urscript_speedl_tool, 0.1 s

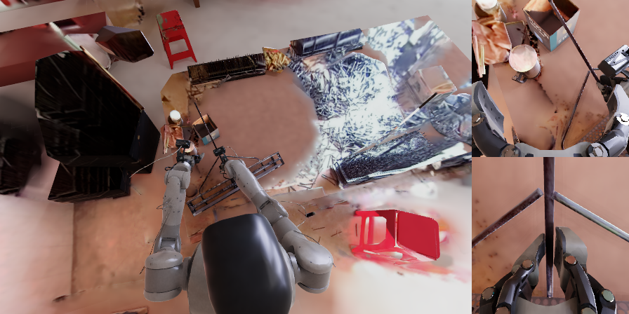R -99 1294 484, -32 84 44, 88 9 47, 10. L -255 1076 471, 9 58 81, 99 -1 -10, 126. Camera 1349, -2 93 38, 100 2 0

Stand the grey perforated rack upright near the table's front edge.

speedl(in_tool([0.001, -0.022, -0.003, 0.01, 0.02, 0.00]), a=5) # right
rq_move(255) # right
speedl(in_tool([0.000, 0.000, 0.000, 0.00, 0.00, 0.00]), a=5) # left
rq_move(0) # left
